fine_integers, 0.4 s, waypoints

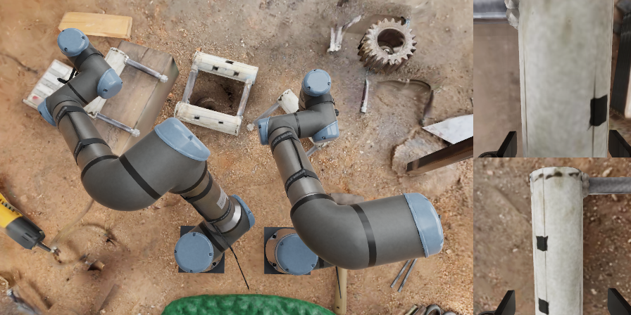R 482 -219 111, 7 -9 -99, -62 78 -12, 88. L 565 503 168, 6 14 -99, 38 91 15, 87. Camera 64 6 1257, 22 2 -98, 1 -100 -2
48226,-21878,11140,-10221,29262,-1702,8757,56451,50303,16757,6118,30418,2297,8721

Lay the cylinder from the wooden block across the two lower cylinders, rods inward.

48204,-21875,11130,-10215,29265,-1697,8760,56366,50442,17270,6037,30513,2271,4621
